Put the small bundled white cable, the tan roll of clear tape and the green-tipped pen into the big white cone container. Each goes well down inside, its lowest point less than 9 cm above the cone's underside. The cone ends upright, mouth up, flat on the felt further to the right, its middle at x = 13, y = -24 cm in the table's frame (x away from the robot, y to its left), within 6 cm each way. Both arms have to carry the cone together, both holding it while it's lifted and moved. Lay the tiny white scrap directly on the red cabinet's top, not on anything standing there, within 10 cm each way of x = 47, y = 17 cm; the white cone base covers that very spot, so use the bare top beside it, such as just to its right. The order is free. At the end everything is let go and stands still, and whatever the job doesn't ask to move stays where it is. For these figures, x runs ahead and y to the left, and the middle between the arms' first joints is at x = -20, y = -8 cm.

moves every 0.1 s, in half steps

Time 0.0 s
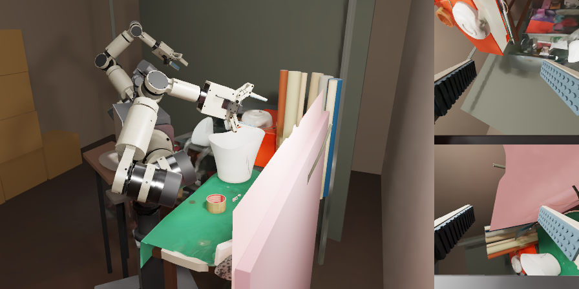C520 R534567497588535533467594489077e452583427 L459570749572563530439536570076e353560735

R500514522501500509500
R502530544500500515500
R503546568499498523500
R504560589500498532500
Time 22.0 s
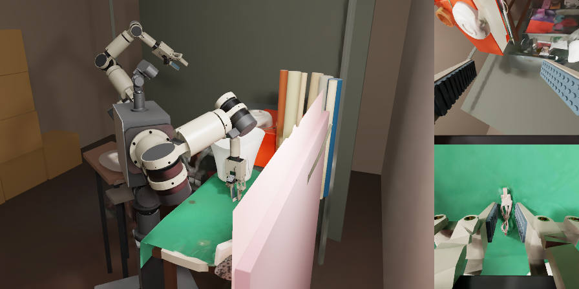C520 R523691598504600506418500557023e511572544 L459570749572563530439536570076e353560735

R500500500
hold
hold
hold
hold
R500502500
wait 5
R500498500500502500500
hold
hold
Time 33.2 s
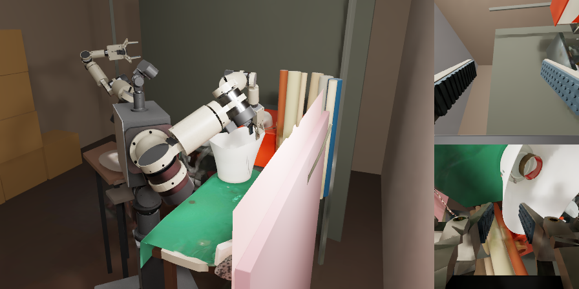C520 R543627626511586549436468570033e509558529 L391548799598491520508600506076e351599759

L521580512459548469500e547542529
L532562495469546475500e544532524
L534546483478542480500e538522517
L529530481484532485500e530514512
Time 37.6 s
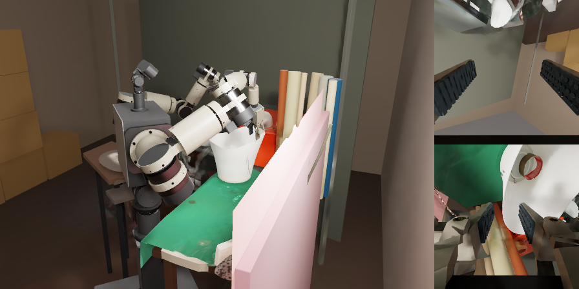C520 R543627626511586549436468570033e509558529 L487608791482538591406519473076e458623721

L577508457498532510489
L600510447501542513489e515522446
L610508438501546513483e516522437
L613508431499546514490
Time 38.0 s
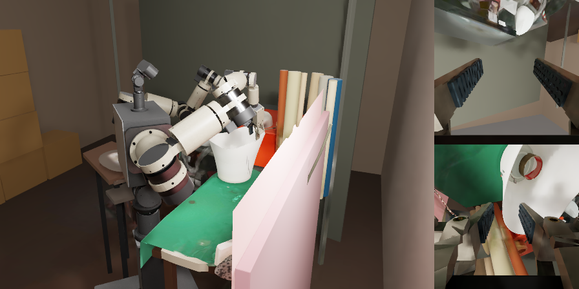C520 R543627626511586549436468570033e509558529 L510610779508538592401509505061e460627711

L610496427507544509487
L607486424511544504492
L602486415512544503487e504520452
L595488411512542503491e503524449
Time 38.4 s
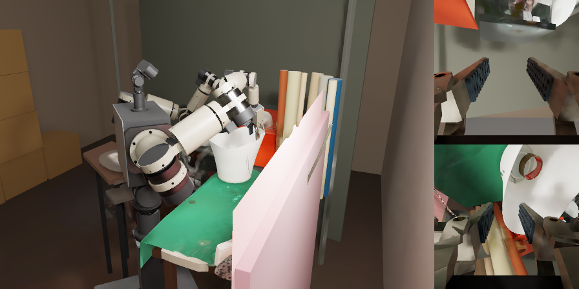C520 R543627626511586549436468570033e509558529 L534607761538531587408504539046e461629702

L588502401505540504488
L579506396499538504492
L569514390494538504489
L560524384494538504492
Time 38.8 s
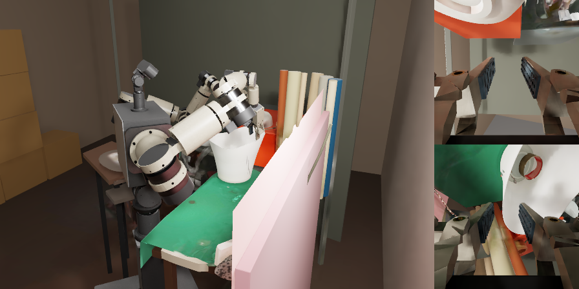C520 R543627626511586549436468570033e509558529 L551609737562533571424502565033e462630694

L543534386492534510490e497512458
L527544386488532515494
L517552386485530518492
L504556390484528519494
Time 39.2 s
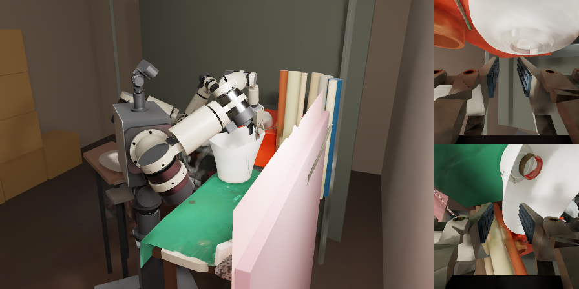C520 R543627626511586549436468570033e509558529 L556619711572547551442502581023e461631686

L501552399485526518492
L500550408487522516495
L506546440489516517500e502486501
L513542466488512519500e508474514
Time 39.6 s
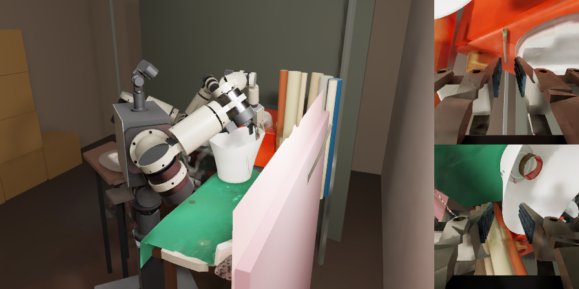C520 R543627626511586549436468570033e509558529 L557629695572560535454503589017e461630683

L519534497491504518500
L522530515492500516500
L511516511494500509500
hold
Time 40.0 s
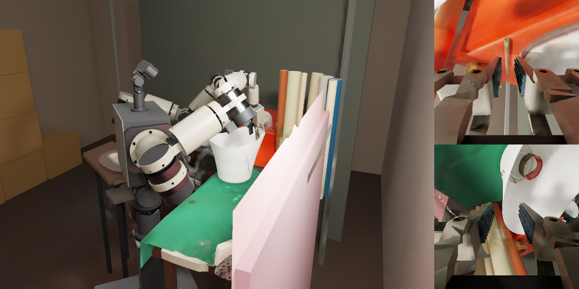C520 R543627626511586549436468570033e509558529 L560635696565570530455504589017e463623684

hold
hold
L502502501
hold
L502504501
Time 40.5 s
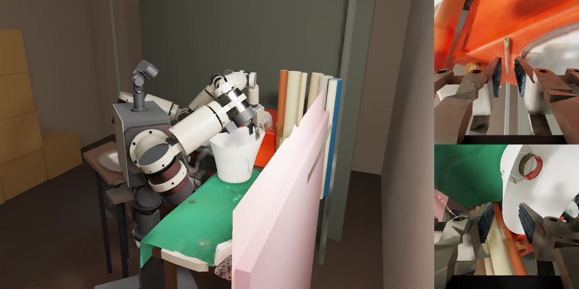C520 R543627626511586549436468570033e509558529 L561636696565570530455504589017e463623684

L502506501
L502506501
L504504501
L504504501
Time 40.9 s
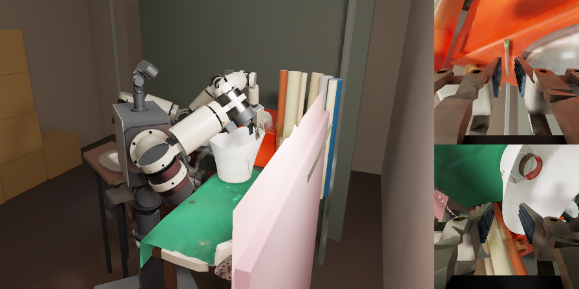C520 R543627626511586549436468570033e509558529 L561637696565570530455504589017e462624684

L503504499
hold
L502504501
L502504501
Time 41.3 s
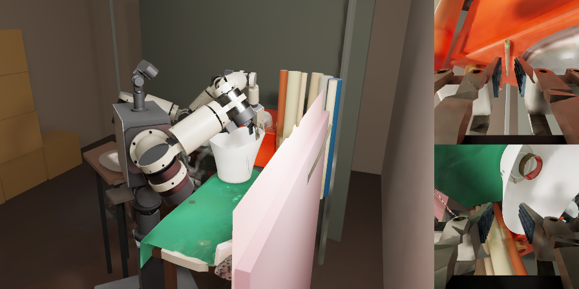C520 R543627626511586549436468570033e509558529 L561637696565570530455504589017e462624684

L502504501
L504504501
L504506501
L502506501
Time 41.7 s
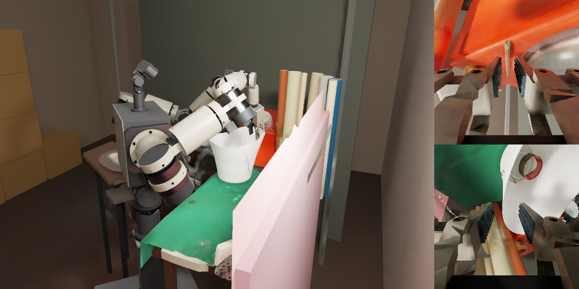C520 R543627626511586549436468570033e509558529 L562638696565570530455504589017e462624684

L502504501
L502504501e500496511
Le500496511
L502502501
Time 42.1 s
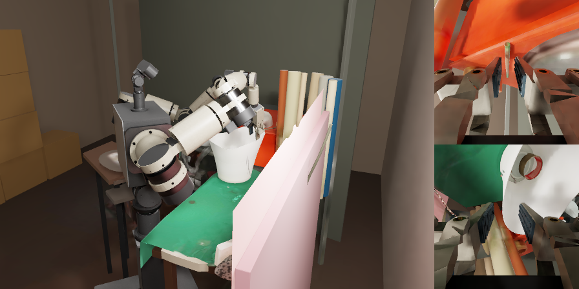C520 R543627626511586549436468570033e509558529 L562639696565570530455504589017e462625686

L503504499
L502504501
L502506501
L502506501
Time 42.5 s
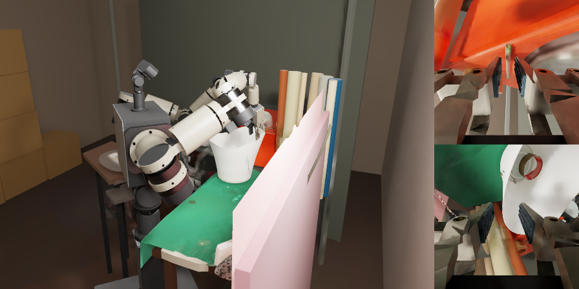C520 R543627626511586549436468570033e509558529 L562640696565570530455504589017e462625686

L502504501
L502504501502500501500
L502504501
L502504501
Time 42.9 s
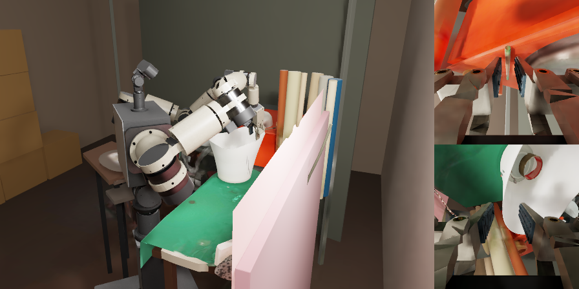C520 R543627626511586549436468570033e509558529 L563641696565570530455503589017e462625686

hold
L500504500
hold
hold
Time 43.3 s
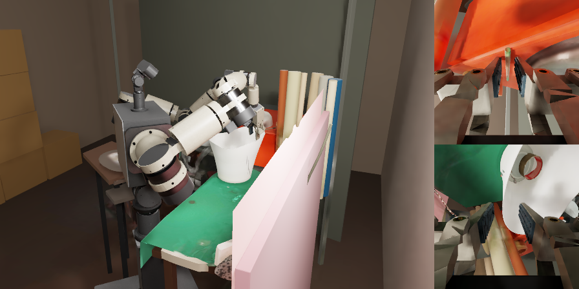C520 R543627626511586549436468570033e509558529 L563641696565570530455503589017e462626686

L502502501
hold
hold
L500502500
hold
L500502500
L500500500
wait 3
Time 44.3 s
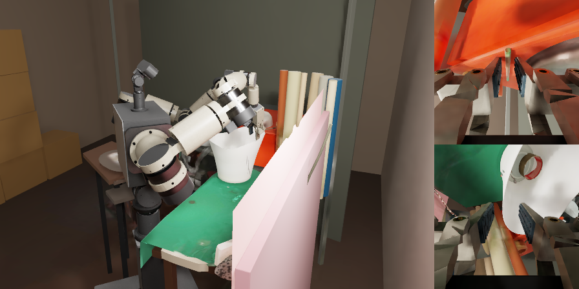C520 R543627626511586549436468570033e509558529 L563641696565570530455503589017e462626686

L500500500500500500489
L500500500500500500489
L500500500500500500494
hold
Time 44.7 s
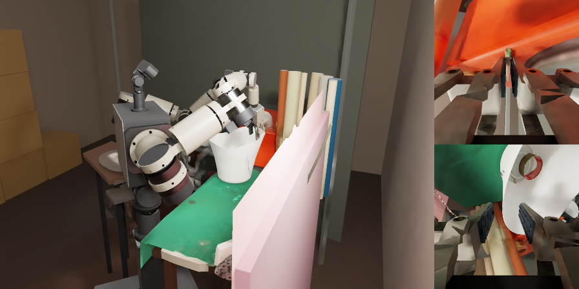C520 R543627626511586549436468570033e509558529 L563641696565570530455503589006e462626686

hold
hold
L500500500500500500505
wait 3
L494474493501500496500
L488448487503500493500
L470444471496502494500
L454446458489502496500
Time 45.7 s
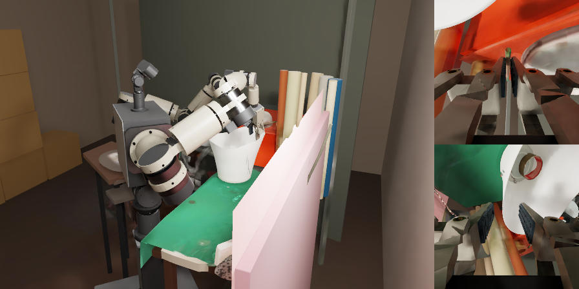C520 R543627626511586549436468570033e509558529 L557632692568568529456506589006e462625684

L438460445479504498500
L419476432471506502500
L417478431470506501500
L415482432467506502500e500504496
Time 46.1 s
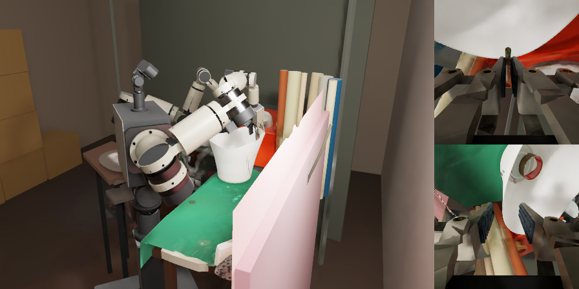C520 R543627626511586549436468570033e509558529 L540626677567573510459526588006e462626680

L414486430464506503500e499504497
L415486432467506502500
L425520438471506512500
L436554445478506524500
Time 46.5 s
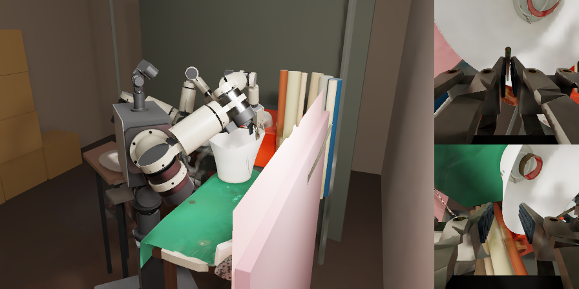C520 R543627626511586549436468570033e509558529 L522629663561578489460542581006e461629677

L460576461489504528500e496528505
L480592475495502530500e497530518
L489592483497502529500
L495588481498502527500
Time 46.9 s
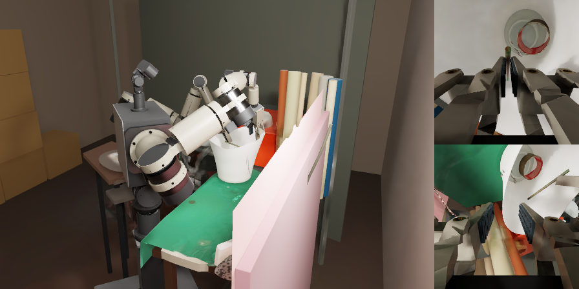C520 R543627626511586549436468570033e509558529 L517645657544588484453538580006e460634678

L499578480497498518500
L504566480498496510500e492534514
L509564478496496509500e494530521
L511564483499496508500
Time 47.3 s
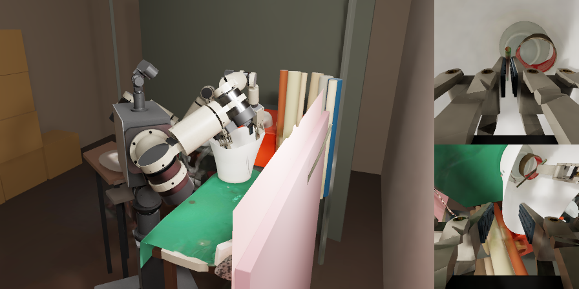C520 R543627626511586549436468570033e509558529 L519663652534592483447534578006e457641679

L507556481499496508500
L507548483498496506500
L504526491e500508517
L501506498e505498521
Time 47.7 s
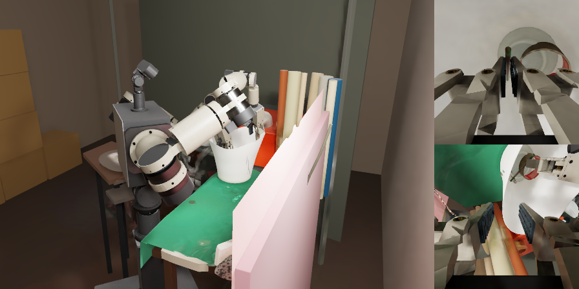C520 R543627626511586549436468570033e509558529 L520671649532593483444533576006e456645679

L502500505
hold
L500498500500500500514
L500498500500500500514
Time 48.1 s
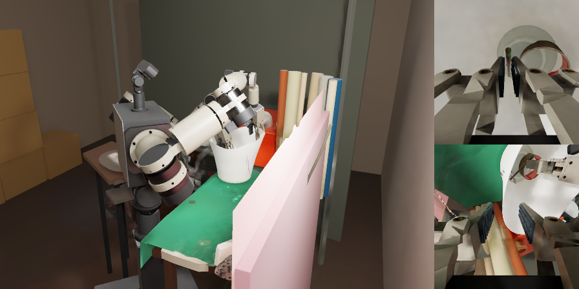C520 R543627626511586549436468570033e509558529 L520671649532593483444533576013e456644680

L500500500500500500510
hold
hold
hold
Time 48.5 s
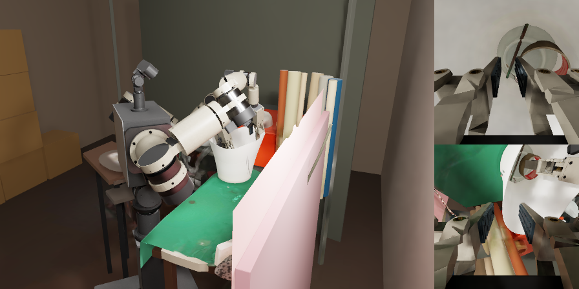C520 R543627626511586549436468570033e509558529 L520671649532593483444533576018e457644680

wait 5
L494474509501502498500
L488446519502504494500
L486420529504508489500
L485402533503508486500e523448541
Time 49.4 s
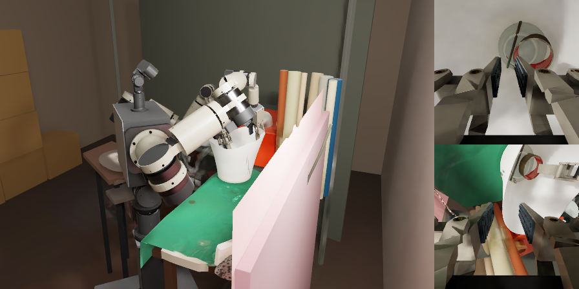C520 R543627626511586549436468570033e509558529 L517657654536592483450534579018e459638683

L485392533491494490500e521442538
L486386535480480492500
L482400534472474495500
L476416534468474498500
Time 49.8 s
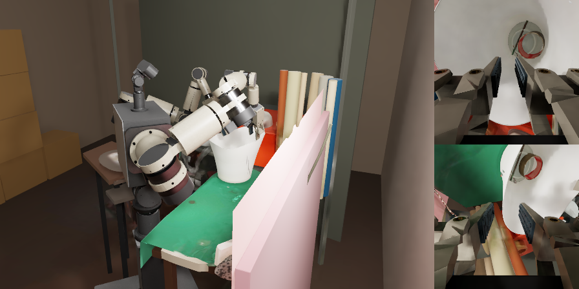C520 R543627626511586549436468570033e509558529 L512635661543587474441548564018e462627690

L471452531467484517505
L470484527467496534505e505468581
L468502537467496541508
L463512539465496540505
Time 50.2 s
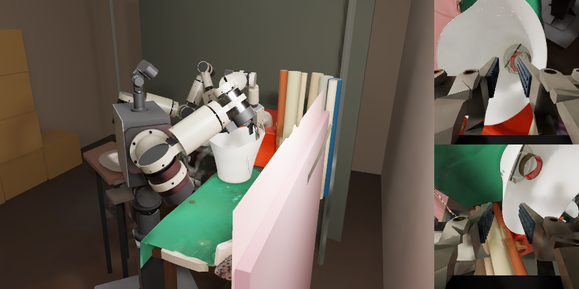C520 R543627626511586549436468570033e509558529 L506631667525586455427547550024e463622702

L461514539465498540508
L461516539464498542506
L469512529472498532506
L479510522480498522500
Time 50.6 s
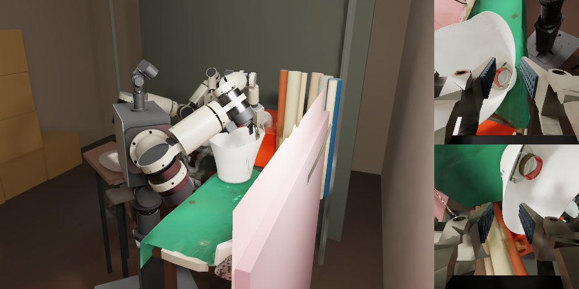C520 R543627626511586549436468570033e509558529 L497634674501575433414535538032e460625716

L489504513491500512500
L499502504
hold
hold
